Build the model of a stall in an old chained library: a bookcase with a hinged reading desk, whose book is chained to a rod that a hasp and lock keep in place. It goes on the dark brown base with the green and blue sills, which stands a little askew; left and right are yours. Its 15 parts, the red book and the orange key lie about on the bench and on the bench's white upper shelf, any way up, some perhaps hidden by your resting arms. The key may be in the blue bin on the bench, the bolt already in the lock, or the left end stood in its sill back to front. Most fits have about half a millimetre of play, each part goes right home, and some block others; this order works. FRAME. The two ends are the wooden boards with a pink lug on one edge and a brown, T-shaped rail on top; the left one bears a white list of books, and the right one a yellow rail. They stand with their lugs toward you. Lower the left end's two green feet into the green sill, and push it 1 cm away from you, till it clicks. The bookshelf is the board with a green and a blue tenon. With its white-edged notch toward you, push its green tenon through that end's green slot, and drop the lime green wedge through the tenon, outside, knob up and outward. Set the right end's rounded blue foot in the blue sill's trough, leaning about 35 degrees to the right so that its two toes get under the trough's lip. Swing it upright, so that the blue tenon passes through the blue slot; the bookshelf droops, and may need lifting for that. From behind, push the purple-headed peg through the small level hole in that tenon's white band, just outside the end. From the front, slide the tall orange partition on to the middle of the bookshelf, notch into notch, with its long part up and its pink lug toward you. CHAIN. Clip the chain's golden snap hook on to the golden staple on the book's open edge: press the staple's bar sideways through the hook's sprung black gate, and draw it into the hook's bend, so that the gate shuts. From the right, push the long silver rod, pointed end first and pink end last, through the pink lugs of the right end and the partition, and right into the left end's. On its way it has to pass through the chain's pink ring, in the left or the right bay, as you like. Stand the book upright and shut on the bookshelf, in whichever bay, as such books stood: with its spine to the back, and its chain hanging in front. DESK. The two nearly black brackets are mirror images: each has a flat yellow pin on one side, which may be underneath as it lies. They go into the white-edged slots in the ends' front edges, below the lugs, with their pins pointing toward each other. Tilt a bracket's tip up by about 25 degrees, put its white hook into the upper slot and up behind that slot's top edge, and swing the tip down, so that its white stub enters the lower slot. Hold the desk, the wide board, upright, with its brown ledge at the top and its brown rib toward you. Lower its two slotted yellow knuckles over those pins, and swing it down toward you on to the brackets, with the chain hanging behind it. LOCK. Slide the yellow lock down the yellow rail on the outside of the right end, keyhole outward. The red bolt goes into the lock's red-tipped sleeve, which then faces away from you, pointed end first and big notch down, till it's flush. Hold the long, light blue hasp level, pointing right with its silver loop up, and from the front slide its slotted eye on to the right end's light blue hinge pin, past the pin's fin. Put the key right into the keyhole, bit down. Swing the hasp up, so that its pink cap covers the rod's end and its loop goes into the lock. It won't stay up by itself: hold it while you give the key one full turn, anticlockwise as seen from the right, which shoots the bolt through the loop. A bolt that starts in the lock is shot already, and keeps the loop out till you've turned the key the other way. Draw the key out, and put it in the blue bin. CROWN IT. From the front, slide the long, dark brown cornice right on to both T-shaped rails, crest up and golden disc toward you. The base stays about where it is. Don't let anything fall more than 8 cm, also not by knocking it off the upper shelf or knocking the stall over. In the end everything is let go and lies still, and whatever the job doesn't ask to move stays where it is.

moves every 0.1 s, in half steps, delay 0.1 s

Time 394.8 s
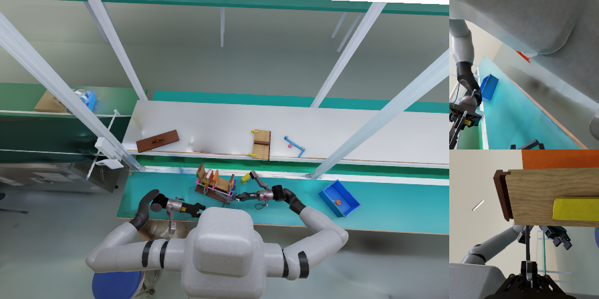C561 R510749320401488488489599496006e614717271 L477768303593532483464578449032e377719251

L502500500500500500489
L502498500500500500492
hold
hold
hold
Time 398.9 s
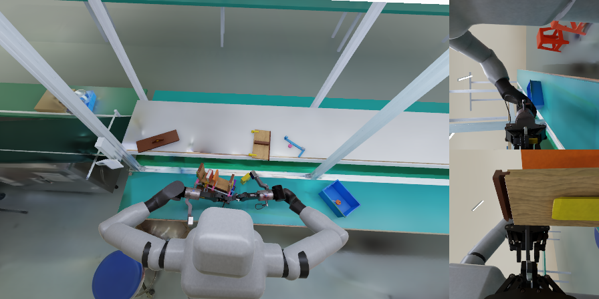C561 R510749320401488488489599496006e614717271 L504748316598511485489599497022e381718278

hold
hold
L504500500498500498478
L508500499498500500478
L504502500500500500489
L502500500500500500495
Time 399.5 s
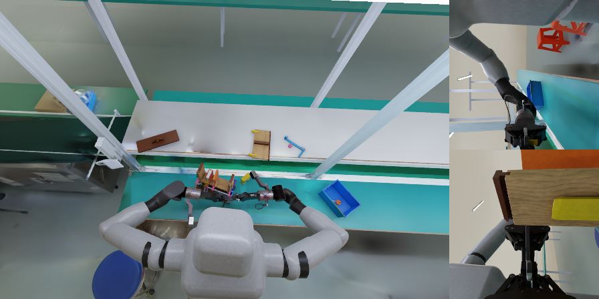C561 R510749320401488488489599496006e614717271 L505748316598511485489599496006e381718278

L502500498500500500495
L502500498500500498495
hold
hold
hold
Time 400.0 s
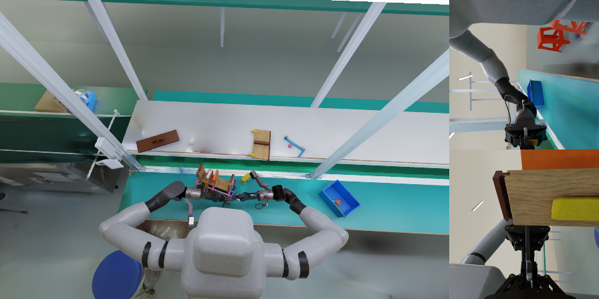C561 R511750320401489488489599496006e614717271 L505748316598510485489599496006e381718278

R500500500500500500520
R500500500500500500520
R500500500500500500515
hold
hold
hold
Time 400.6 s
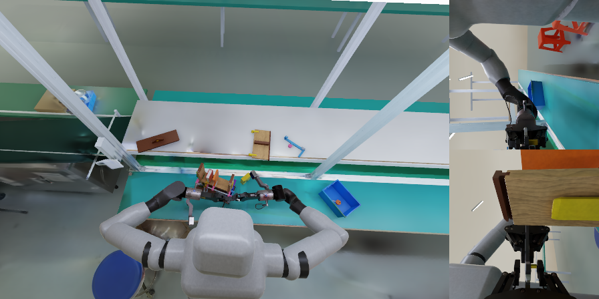C561 R511750320401489488489599496024e614717271 L505748316598510485490599496006e382719278

R514502503e502494500
R545506506e508484501
R569510510e514474501
R561510511e512476501
R531506507e506488499
R508502503
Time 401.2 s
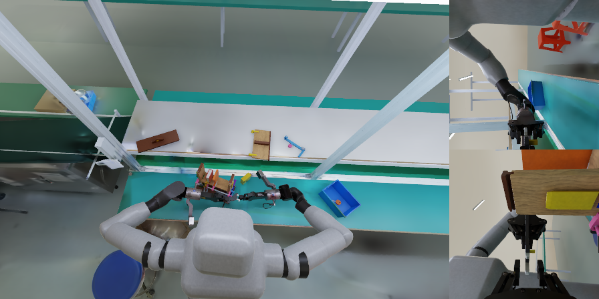C561 R521751321401488488489599496024e616713271 L505748316598510485490599496006e381718278

hold
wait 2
L480500502e492488495
L440502505e476466482
L408504508e466448473
L420504509e472454476
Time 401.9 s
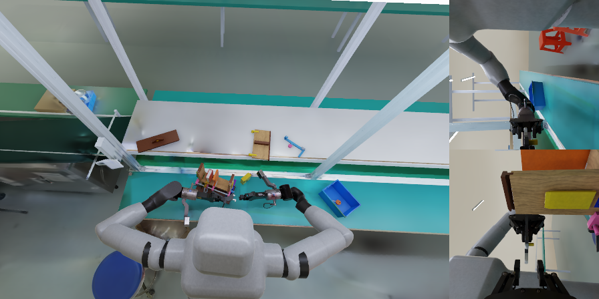C561 R521751321401489488489599496024e616713271 L497748316598509484491599496006e379715276

L462502507e487478489
L492500503
hold
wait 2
L500496502500498500495e500500498
L504492500494496497495e499502494
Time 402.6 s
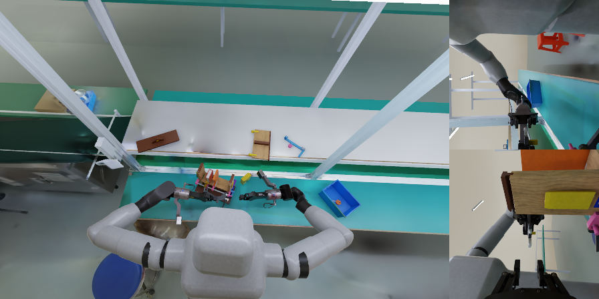C561 R522751321401489488489599496024e616713271 L490748317598510485490599496006e376711273

L508488497487492489495e499508488
L510486499481486486495e500514480
L510482499474482480495e500518472
L506482501470480479495e501518468
L503484506466476477495e501518462
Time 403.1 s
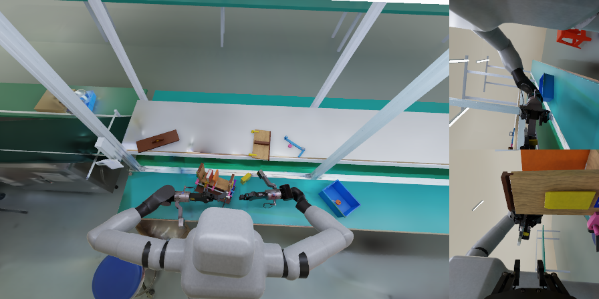C561 R522751321401489488489599496024e616713271 L491744318600496497503598479006e376713269

L495488512462470475495e500516454
L485496515458468476495e499514448
L475508518454466478495e499510444
L468520521450464480495e499504442
L459530518450464482495e499500440
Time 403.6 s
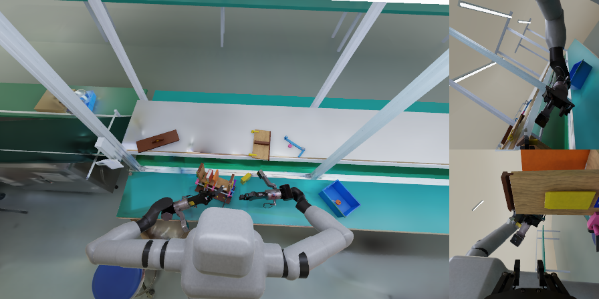C561 R522751321401489488489599496024e616713271 L487743323593480531534580451006e376716257

L451542514450464484495e499494440
L447552509451466486495e499488442
L444558503451468490495e499484446
L442562497453468492495e499480448
L445562489457470494495e500478454
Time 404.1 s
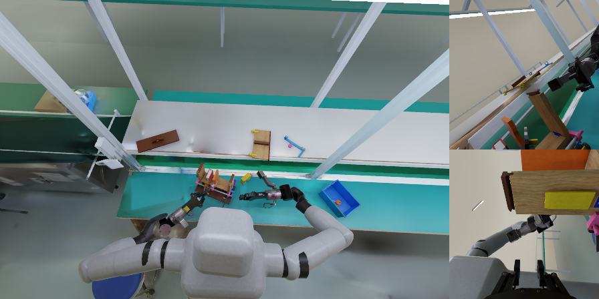C561 R522751321401489488489599496024e616713271 L473754328575491566561549437006e375713243

L448560482461474495495e501478460
L454552480466478497495e499478466
L462544481472484496495e500480474
L474530482480488498495e500486482
L485518489490492499495e501492488
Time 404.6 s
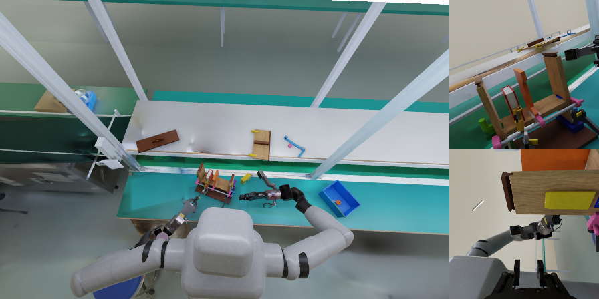C561 R522751321401489488489599496024e616713271 L461768324560511579575527440006e375708235

L494506495e501498494
hold
hold
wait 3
L499504508496496500495e503504494
L492514523486482499495e514516477
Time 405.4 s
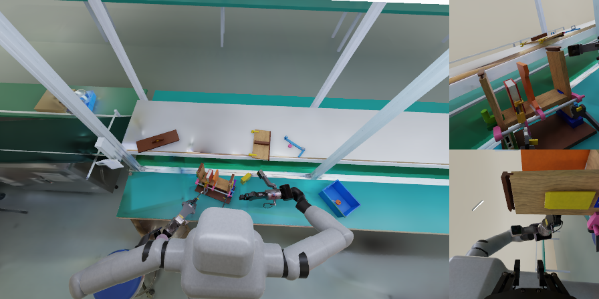C561 R522751321401489488489599496024e616713271 L460770323558513581577525441006e376708232

L487520533474470496495e528530455
L488522529465466491495e539536442
L492520519463466487495e545536442
L499516508467474487495e542530450
L504506502479486490495e529520467
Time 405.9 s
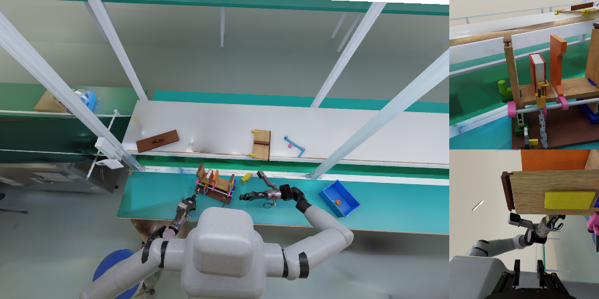C561 R522751321401489488489599496024e616713271 L456777329537536586591505459006e383715222

L502498500494494495495e513508487
hold
hold
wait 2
L501500516e501512508
L504500544e508534521
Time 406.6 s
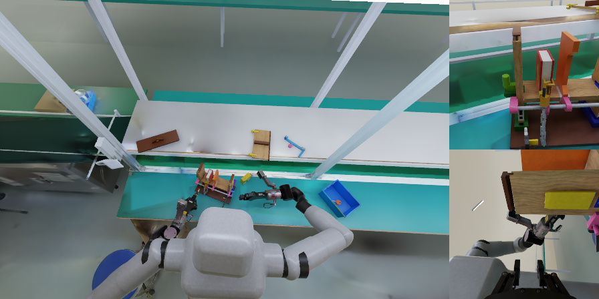C561 R522751321401489488489599496024e616713271 L457777329534540585593500463006e387718219

L505498554e510538525
L503494534e505522516
L501496510
hold
hold
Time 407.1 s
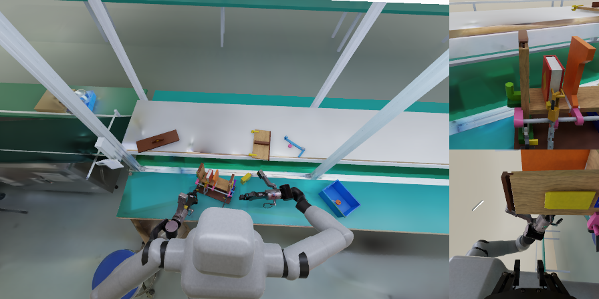C561 R522751321401489488489599496024e616713271 L457777337534539585593500463006e388723222

hold
L502502504
L503502506
L503500506
L503500508
L503500510
L503500508
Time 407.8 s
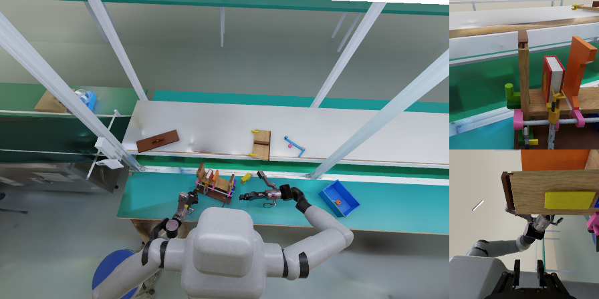C561 R522751321401489488489599496024e616713271 L458777338534539585593500463006e388724223

L503500506
L503502506
L503502508
L503500508
L503500508
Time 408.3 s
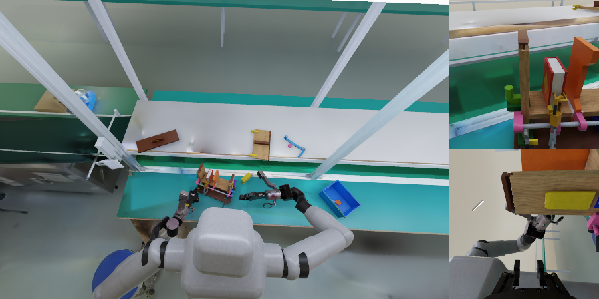C561 R522751321401489488489599496024e616713271 L458777339534539585593500463006e389725224

L505500508
L503500506
hold
hold
hold
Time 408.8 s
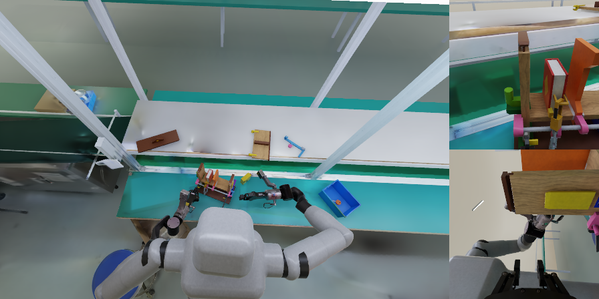C561 R522751321401489488489599496024e616713271 L459777341534539585593500463006e389727225

L503500506
L505500512
L505498510
L502496504
L500494500
L500498500508500497495
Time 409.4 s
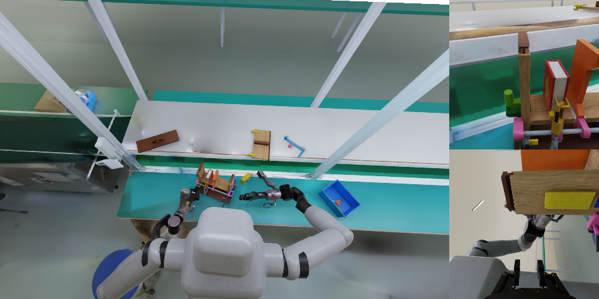C561 R522751321401489488489599496024e616713271 L459777342534540585593500463006e390728225

L500502498516500495495
L499510494515500493495
L499510494515500493495
L500508496510500497495
L500508496510500497495
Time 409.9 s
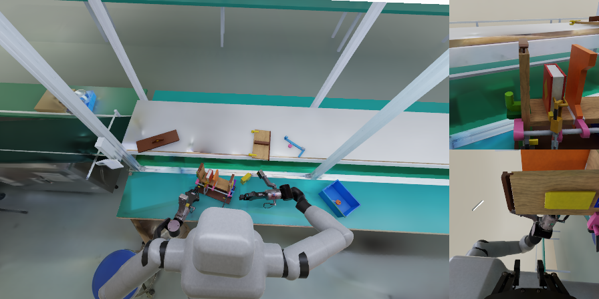C561 R522751321401489488489599496024e616713271 L459778342536527589593500463006e392729224

L500506498514500495495
L500508498508500495495
L500506498510500495495
L500504500516500495495
L500508500510500497495
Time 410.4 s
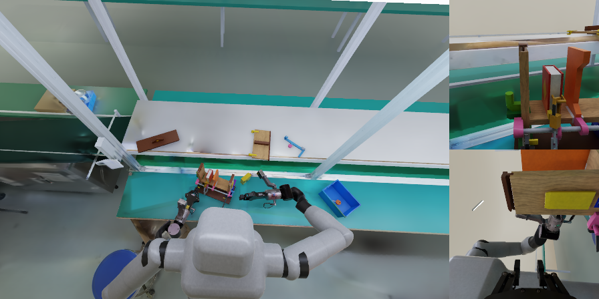C561 R522751321401489488489599496024e616713271 L459779341537516592593500463006e395731223

L500508500510500495495
L500506498516500495495
L500508498510498497495
L500508500510500495495
L500508500516500495495
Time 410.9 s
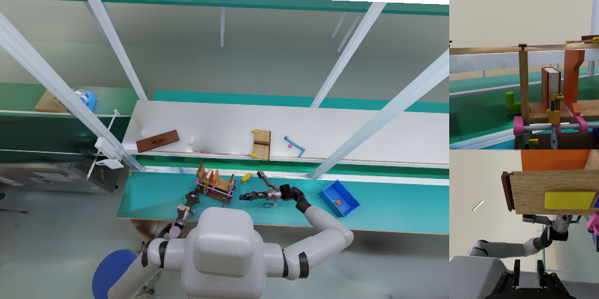C561 R522751321401489488489599496024e616713271 L459780341537503593593500463006e399735223

L500506500510500497495
hold
hold
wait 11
L500502500500500500514
L500500500500500500509
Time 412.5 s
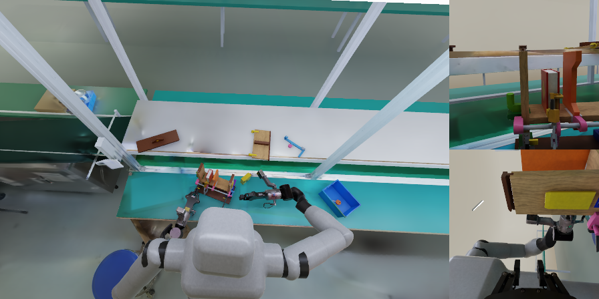C561 R522751321401489488489599496024e616713271 L459781341537498593593500463006e401737224

L500500500500500500506
hold
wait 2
L490502479e493488489
L475502438e483464467
L470502426e479456462
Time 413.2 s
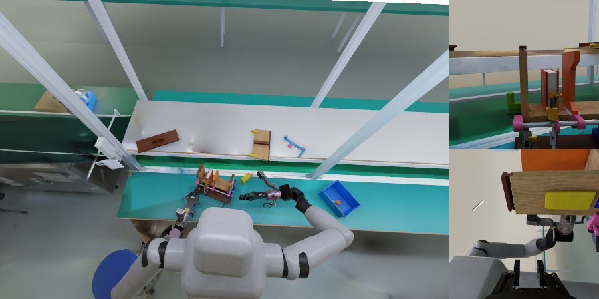C561 R522751321401489488489599496024e616713271 L458781338537497593593500463014e400736223

L484502457e488474479
L495498488
L498496500
L498496500
L498496500
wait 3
R500500500500500500505
R500498500500500500505
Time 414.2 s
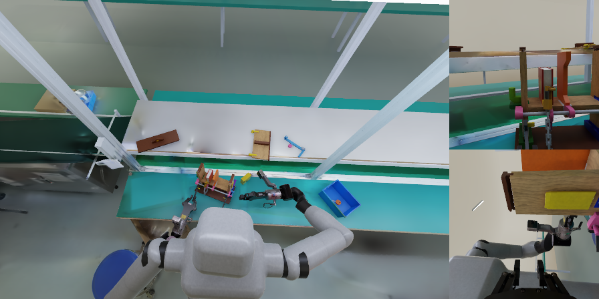C561 R522751321401489488489599496025e616713271 L455781330537498593593500463014e398731218

hold
hold
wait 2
R498500502502502500500e500500498
R496502504506506501500e501504492
R495502506512512503500e503506484
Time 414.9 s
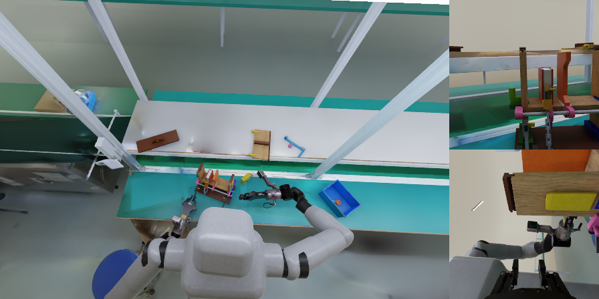C561 R521751322401489489489599497029e616713270 L455781330537498593593500463014e398731218

R493504511518518502500e506508473
R495502516524524502500e507508465
R498500522526532502500e508508459
R503496530526538502500e508506455
R511492537526540500500e508504453
